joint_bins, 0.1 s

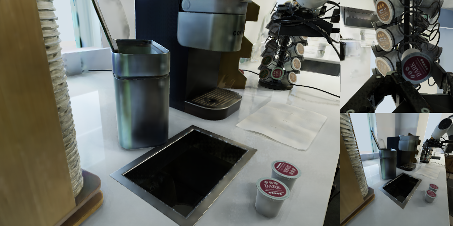R joints -38 -3 -3 -125 -102 141 120, 435 -520 285, 13 -94 -32, 99 14 0, 49. Camera 427 454 297, 41 -81 -42, -89 -46 4

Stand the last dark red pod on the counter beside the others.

128 127 129 127 130 128 126 112
